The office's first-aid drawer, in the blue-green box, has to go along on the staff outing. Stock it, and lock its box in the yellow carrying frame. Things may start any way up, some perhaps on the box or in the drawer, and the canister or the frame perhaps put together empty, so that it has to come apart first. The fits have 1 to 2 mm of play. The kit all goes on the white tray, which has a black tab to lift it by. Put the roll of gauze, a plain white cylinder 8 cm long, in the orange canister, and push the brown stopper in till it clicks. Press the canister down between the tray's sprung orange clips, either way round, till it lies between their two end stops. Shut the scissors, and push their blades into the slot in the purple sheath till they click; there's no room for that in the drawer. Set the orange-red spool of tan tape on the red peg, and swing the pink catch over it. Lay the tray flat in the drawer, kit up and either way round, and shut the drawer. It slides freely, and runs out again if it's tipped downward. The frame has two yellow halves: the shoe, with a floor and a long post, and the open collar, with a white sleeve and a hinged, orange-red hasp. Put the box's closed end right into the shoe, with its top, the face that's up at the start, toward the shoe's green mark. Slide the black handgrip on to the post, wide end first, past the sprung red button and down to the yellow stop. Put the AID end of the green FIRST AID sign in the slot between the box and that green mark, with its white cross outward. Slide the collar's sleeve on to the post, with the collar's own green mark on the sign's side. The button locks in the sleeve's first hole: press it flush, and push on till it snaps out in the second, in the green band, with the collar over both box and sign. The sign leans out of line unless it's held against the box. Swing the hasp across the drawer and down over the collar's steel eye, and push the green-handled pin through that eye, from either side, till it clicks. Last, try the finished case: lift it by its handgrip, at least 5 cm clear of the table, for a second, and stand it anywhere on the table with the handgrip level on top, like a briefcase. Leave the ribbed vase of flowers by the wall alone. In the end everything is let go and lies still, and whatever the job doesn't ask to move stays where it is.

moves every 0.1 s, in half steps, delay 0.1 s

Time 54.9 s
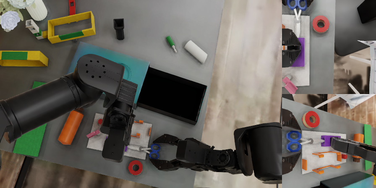C572 R510720277431571514520500598048e635651256 L483715282497598480402501520008e428621263

R470498506
R467498507
R467498507500502500490
R467498507
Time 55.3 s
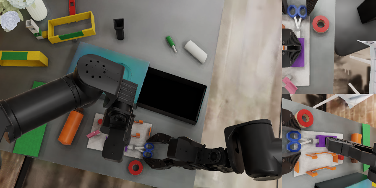C572 R505720277431571514520501598048e631653259 L483715282497598480402501520008e428621263

R470498506500504500490
R473498504
R474498501500506500490
R477498500500508500490e475526499
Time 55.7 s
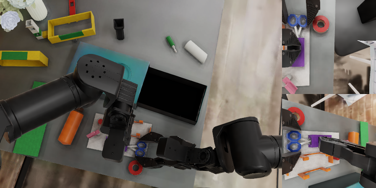C572 R498720279432572516524500597048e624657262 L483715282497598480402501520008e428621263

R477498498e478526496
R479500498499504502490
R486498499
R491498496 L505498498
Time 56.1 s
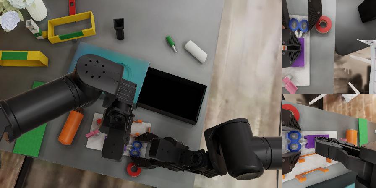C572 R495720279433572519527500596048e620660262 L482716283496598481402500520008e428621263

R494498498 L505498498
R494498498 L505498498
R494498498 L505498498
R494498498 L505498498
R494498498 L506498496
R494498498 L506498496
R493498497 L506498496
R488498498 L506498496
R486498499 L506498496
R486496499 L508498497
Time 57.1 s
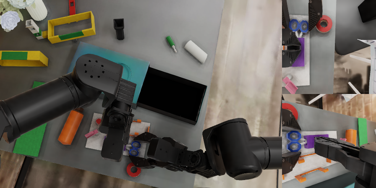C572 R494720279433572519528500596048e620661262 L482716283496598481402500519008e428621263

R495496496 L510498495
R504496495 L510498495
R513496494 L510498495
R516496493 L508498497
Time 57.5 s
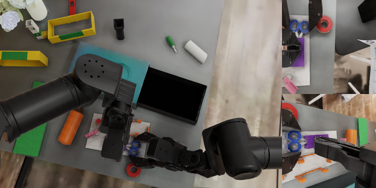C572 R494720279433572519528500596048e619661262 L482716283496598481402500519008e428621263

R508498495 L503500497
R503500497
hold
hold
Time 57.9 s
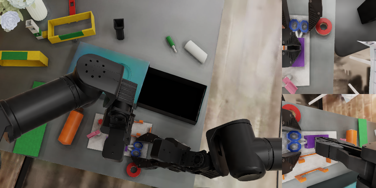C572 R496720278433571519527500596048e622660261 L483715282497598480402501520008e428621263

L498500499501500503515
L498500499501500503515
L497500501500500500512
L499500504500500500505
L499500504
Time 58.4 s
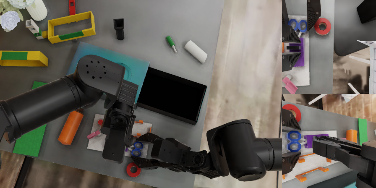C572 R496720278433571519527500596048e622660261 L483715282497598480402501520021e428621263

hold
hold
L498488506
L499476508
L497454514502492501540
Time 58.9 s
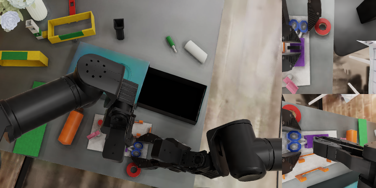C572 R496720278432571519527500596048e622660261 L483714282496598480402501520022e428620263

L495440518502486501540
L482458519502460501533
L470482516502436501515
L457498511500426500506
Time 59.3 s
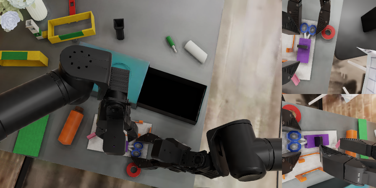C572 R496720278432571519527500596048e622660261 L482705285501598480400501498061e423616259

L460500510500422500500
L460504508500420500500
L463502507500422500500
L461502506500422500500
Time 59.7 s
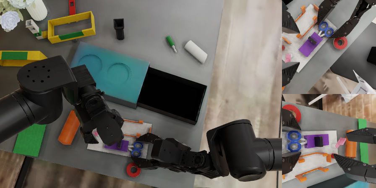C572 R496720278432571519527500596048e622660261 L473706288512598484418501443064e410615247

L462502509500422500500
L462502509500422500500
L462502509500422500500
L463502507500422500500
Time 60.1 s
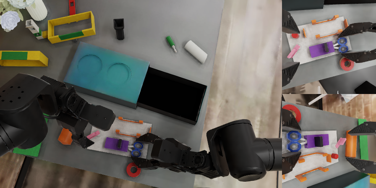C572 R496720278432571519527500596048e622660261 L465707290519598493464501407064e402616235

L464500510500422500500
L463500512502422501500
L461500511502422501500
L461500511500424500500
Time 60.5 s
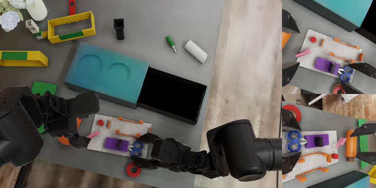C572 R496720278432571519527500596048e622660261 L457707293520598505524501403064e398618228

L460500515500424500500
L457500516500422500500
L455500517502420501500
L457500516502430501500
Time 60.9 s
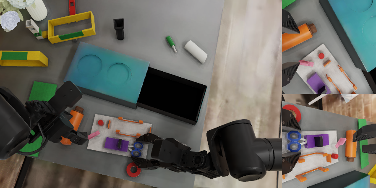C572 R496720278432571519527500596048e622660261 L450708294514598515571500430064e397621226

L459502512500434500500
L470502510500456500500
L480506503498476499500
L491504501498490499500
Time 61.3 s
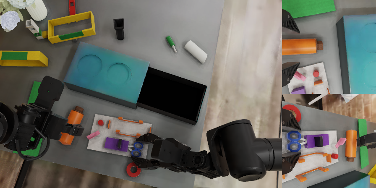C572 R496720278432571519527500596048e622660261 L444708296508598520592501462064e396623223

L494502500
hold
hold
R500500500500500500514
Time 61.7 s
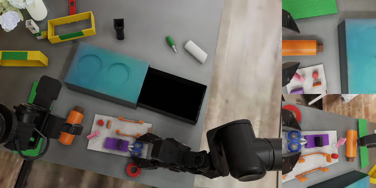C572 R496720278432571519527500596048e622660261 L444708296507598519593500464064e396623222

R500500500500500500507
hold
hold
hold
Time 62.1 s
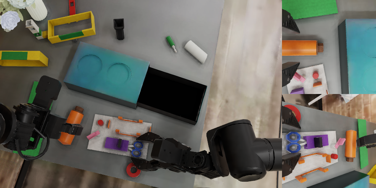C572 R496719278432571519527501596055e622660261 L444708296507598519593500464064e396623222

hold
R507490498
R512480496
R519464495501492498511
R523452492503484497511
R512460492505464491509
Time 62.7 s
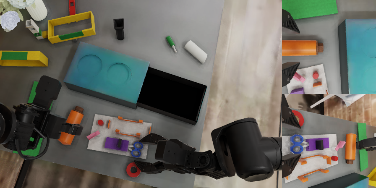C572 R499715276432572515523501597059e624657262 L444708296507598519593500464064e396623222

R499476485507444488500
R490482492510434485500e463460550
R488490487508430484500e452460552
R482490485507432483500
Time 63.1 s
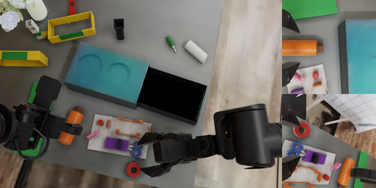C572 R499711271438578489480498598065e621648270 L444708296507598519593500464064e396623222

R487494484507432481500
R487494489508440486500
R492498493507450488500e445472530
R493500495505466491500e461488517
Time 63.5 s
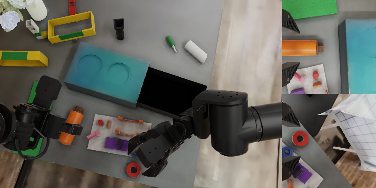C572 R497710267458585468437499578065e609639279 L443708296507598519593500464064e396623222

R491498496503480497500
R496498499501490498500
R499500502
hold
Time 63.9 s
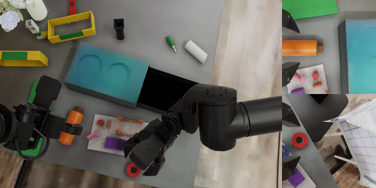C572 R496709266465586464428500569065e604637282 L443708296507598519593500464064e396623222

hold
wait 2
R496510494 L501514503
R492522488 L502526505
R486538480 L504544506
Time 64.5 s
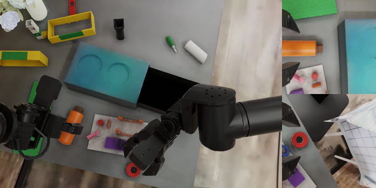C572 R496711266465587464427499569065e603638282 L444710297507598520593500464064e396623223

R484550475 L505556508
R486544475 L505550504
R488534480 L504540501
R493518491500500500466 L501520503500498500466
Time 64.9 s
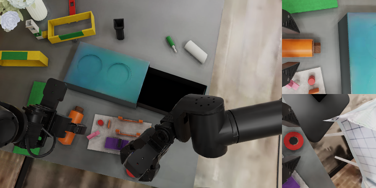C572 R493719262465587464427500569065e600642281 L444719299507598520593500464064e397625225

R498508495498500499466e500514496 L501508498500498500466
R499502497500502500473e501512496 L500502500500500500474
R497500497499502502489 L501502498500500500488
R499500497499500502489 L501502498500500500488
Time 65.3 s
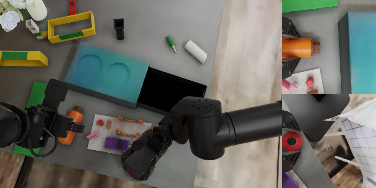C572 R492720261465587464428500569043e599644281 L444720299507598520594501465043e397626226

R500500500500500500489 L501502498500500500488
hold
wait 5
R500490500 L501490498
R500480500 L501480498
